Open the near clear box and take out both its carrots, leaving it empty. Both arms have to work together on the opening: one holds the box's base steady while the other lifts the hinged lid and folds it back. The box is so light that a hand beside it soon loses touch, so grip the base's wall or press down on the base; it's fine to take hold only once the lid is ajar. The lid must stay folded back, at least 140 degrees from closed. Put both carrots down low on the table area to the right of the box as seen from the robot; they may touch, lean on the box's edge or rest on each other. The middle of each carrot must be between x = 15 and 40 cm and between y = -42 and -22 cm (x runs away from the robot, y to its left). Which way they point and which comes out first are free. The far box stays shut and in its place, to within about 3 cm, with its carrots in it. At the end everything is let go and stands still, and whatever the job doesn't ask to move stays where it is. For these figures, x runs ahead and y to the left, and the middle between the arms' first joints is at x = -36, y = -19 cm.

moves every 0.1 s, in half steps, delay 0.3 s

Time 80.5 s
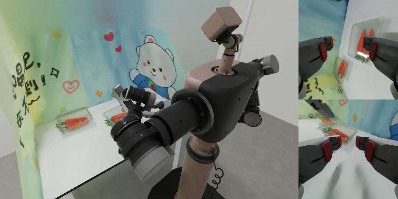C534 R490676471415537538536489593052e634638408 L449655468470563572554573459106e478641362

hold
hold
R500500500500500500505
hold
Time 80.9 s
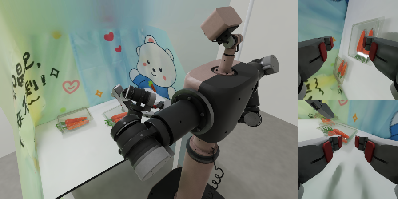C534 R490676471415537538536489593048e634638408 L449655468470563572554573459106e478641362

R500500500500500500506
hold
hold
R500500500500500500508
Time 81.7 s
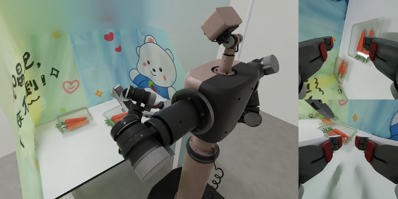C534 R490676471415537538536489593048e634638408 L449655468470563572554573459106e478641362

R500500500500500500505
hold
hold
R500500500500500500507
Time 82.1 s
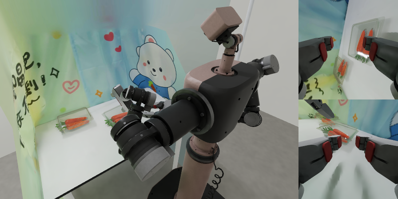C534 R490676471415537538536489593052e634638408 L449655468470563572554573459106e478641362

hold
hold
R500500500500500500507
hold
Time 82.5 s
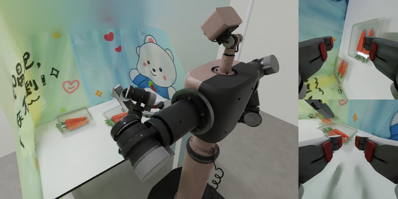C534 R490676471415537538536489593048e634638408 L449655468470563572554573459106e478641362

hold
hold
hold
R500500500500500500506
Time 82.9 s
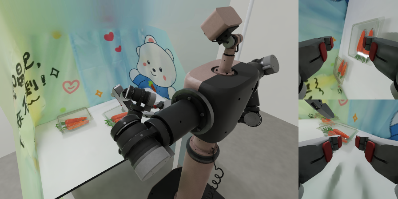C534 R490676471415537538536489593052e634638408 L449655468470563572554573459106e478641362

hold
hold
R500500500500500500508
hold
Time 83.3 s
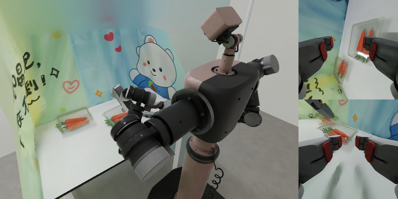C534 R490676471415537538536489593045e634638408 L449655468470563572554573459106e478641362

hold
R500500500500500500505
hold
hold
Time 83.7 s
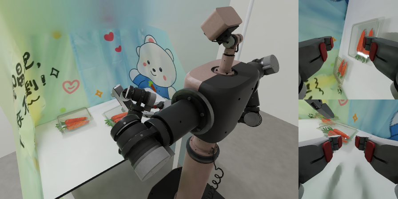C534 R490676471415537538536489593051e634638408 L449655468470563572554573459106e478641362

hold
hold
R500500500500500500508
hold
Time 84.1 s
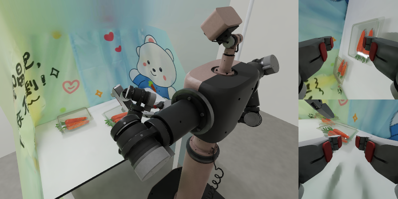C534 R490676471415537538536489593044e634638408 L449655468470563572554573459106e478641362

hold
R500500500500500500505
hold
hold
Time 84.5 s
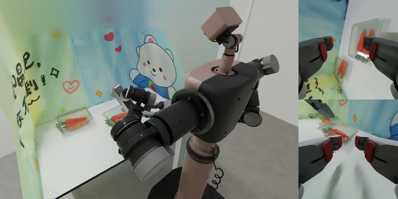C534 R490676471415537538536489593053e634638408 L449655468470563572554573459106e478641362

hold
hold
R500500500500500500507
hold
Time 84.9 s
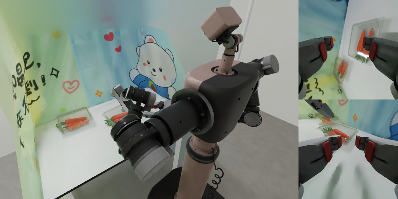C534 R490676471415537538536489593048e634638408 L449655468470563572554573459106e478641362

hold
R500500500500500500508
hold
hold
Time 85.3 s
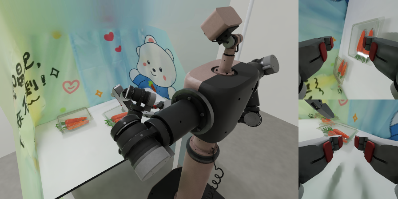C534 R490676471415537538536489593053e634638408 L449655468470563572554573459106e478641362

R500500500500500500505
hold
R500500500500500500505
hold
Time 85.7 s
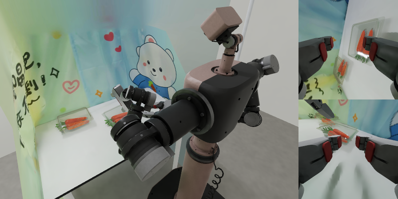C534 R490676471415537538536489593045e634638408 L449655468470563572554573459106e478641362

hold
R500500500500500500507
hold
hold
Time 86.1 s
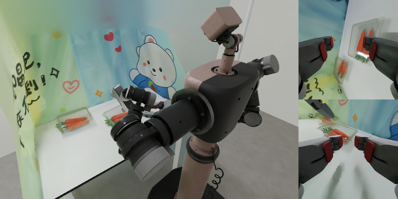C534 R490676471415537538536489593053e634638408 L449655468470563572554573459106e478641362

R500498500500500500507
hold
hold
hold
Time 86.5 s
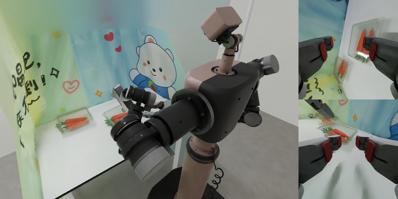C534 R490676471415536538536489593046e634638407 L449655468470563572554573459106e478641362

hold
R500500500500500500507
hold
hold
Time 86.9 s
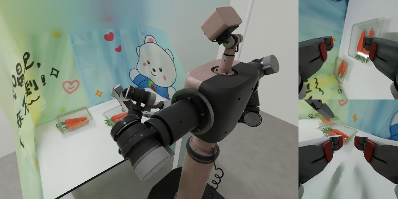C534 R490676471415536538536489593053e634638407 L449655468470563572554573459106e478641362

R500500500500500500508
hold
hold
R500500500500500500505
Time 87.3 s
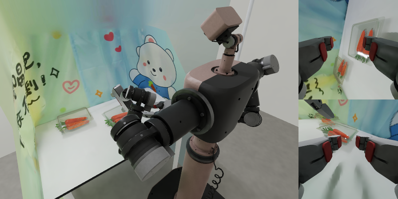C534 R490676471415536538536489593047e634638407 L449655468470563572554573459106e478641362

hold
R500500500500500500505
hold
hold
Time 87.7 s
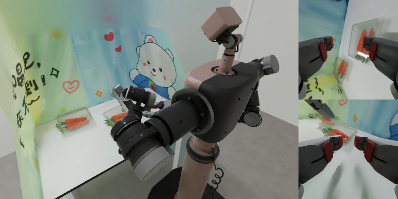C534 R490676471415536538536489593052e634638407 L449655468470563572554573459106e478641362

R500500500500500500508
hold
hold
R500500500500500500506
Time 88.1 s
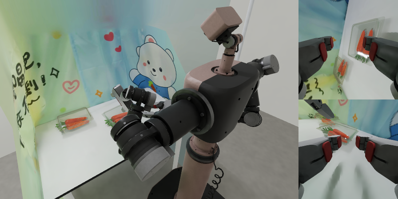C534 R490676471415536538536489593048e634638407 L449655468470563572554573459106e478641362

hold
hold
hold
hold
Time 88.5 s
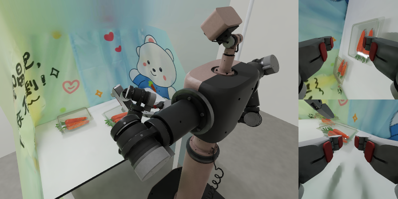C534 R490676471415536538536489593052e634638407 L449655468470563572554573459106e478641362

R500500500500500500508
hold
hold
R500500500500500500507
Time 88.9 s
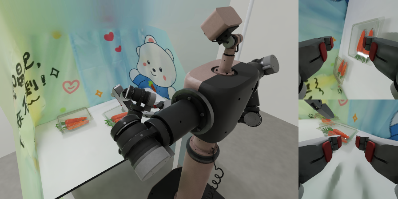C534 R490676471415536538536489593051e633638407 L449655468470563572554573459106e478641362

hold
hold
hold
hold
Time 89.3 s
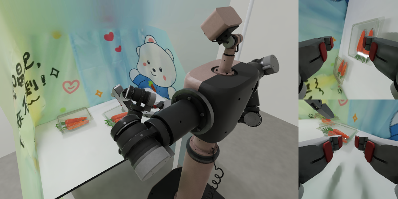C534 R490676471415536538536489593049e633638407 L449655468470563572554573459106e478641362

R500500500500500500507
hold
hold
R500500500500500500506
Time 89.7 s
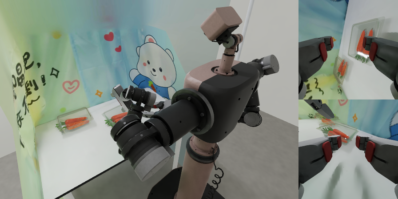C534 R490676471415536538536489593051e633638407 L449655468470563572554573459106e478641362

hold
hold
hold
hold
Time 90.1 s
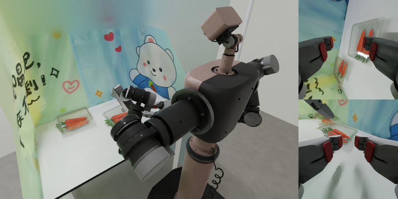C534 R490676471415536538536489593048e633638407 L449655468470563572554573459106e478641362

R500500500500500500508
hold
hold
R500500500500500500508
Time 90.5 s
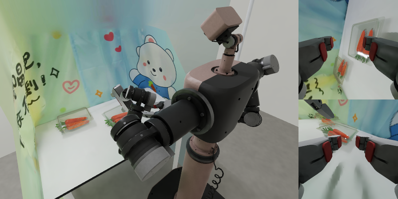C534 R490676471415536538536489593050e633638407 L449655468470563572554573459106e478641362

hold
hold
hold
hold
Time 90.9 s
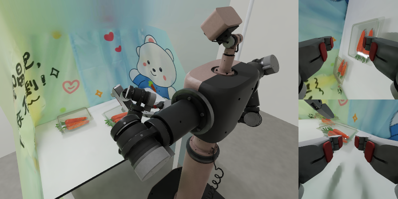C534 R490676471415536538536489593051e633638407 L449655468470563572554573459106e478641362

R500500500500500500506
hold
hold
R500500500500500500507
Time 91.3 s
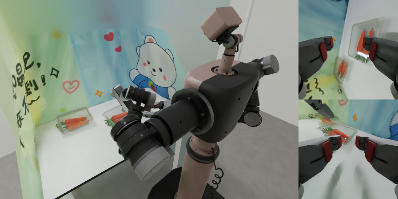C534 R490676471415536538536489593052e633638407 L449655468470563572554573459106e478641362

hold
hold
R500500500500500500508
hold
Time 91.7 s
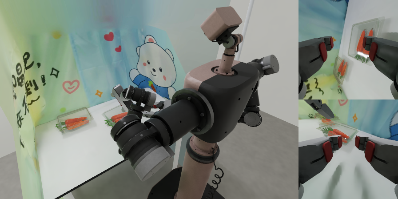C534 R490676471415536538536489593047e633638407 L449655468470563572554573459106e478641362

hold
hold
hold
R500500500500500500507
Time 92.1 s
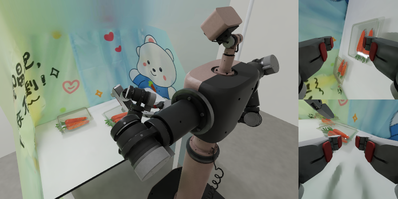C534 R490676471415536538536489593052e633638407 L449655468470563572554573459106e478641362

hold
hold
R500500500500500500508
hold
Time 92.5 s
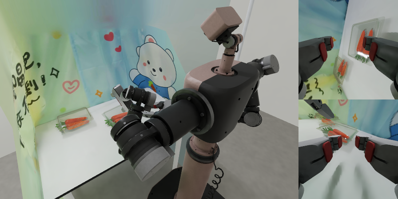C534 R490676471415536538536489593044e633638407 L449655468470563572554573459106e478641362

hold
R500500500500500500505
hold
R500500500500500500505 L507508494493500496500
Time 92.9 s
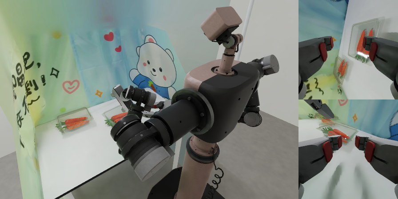C534 R490676471415536538536489593051e633638407 L449655468470563572554573459106e478641363

L511516487487500491500
L512526483483498488500
R500500500500500500506 L513538478476496485500
L514548482476498485500
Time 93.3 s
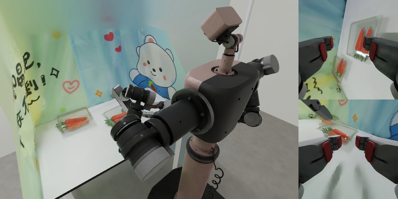C534 R490676471415536538536489593045e633638407 L450657466472567568557569455106e478639365

L513556485476498487500e471472515
R500500500500500500508 L508562490478500493500e462478505
L496556499483502498500
L491544506487500499500
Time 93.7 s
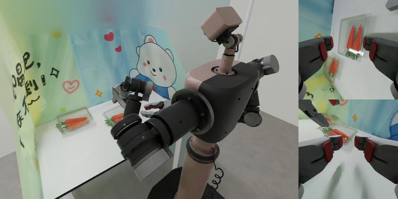C534 R490676471415536538536489593052e633638407 L454668462479581554565553445106e478633371

R500500500500500500506 L488536511492500500500
L489520513e473486500
R500500500500500500505 L488510511e469486499
L489504507
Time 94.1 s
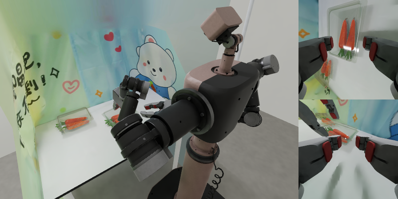C534 R490676471415536538536489593049e633638407 L452677462480586546565547440106e473630372

hold
R500502500500500500509
hold
hold
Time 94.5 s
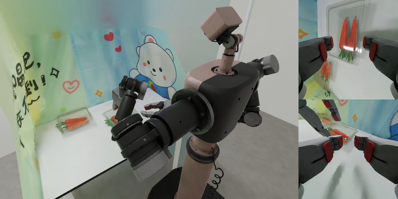C534 R490676471415536538536489593052e633638407 L451679464480587546564547439106e470629371

R500500500500500500507
hold
hold
hold
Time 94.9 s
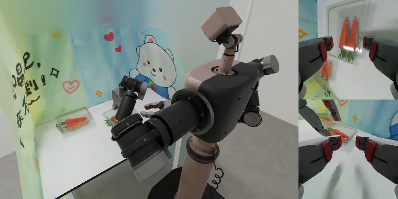C534 R490676471415536538536489593046e633638407 L451679464480587546564547439106e470629371

hold
R500500500500500500507
hold
hold
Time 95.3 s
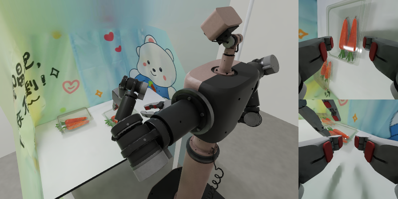C534 R490676471415536538536489593053e633638407 L451679464480587546564547439106e470629371

R500500500500500500506
hold
hold
hold
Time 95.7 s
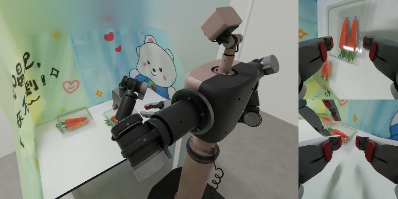C534 R490676471415536538536489593045e633638407 L451679464480587546564547439106e470629371

hold
R500500500500500500508
hold
hold
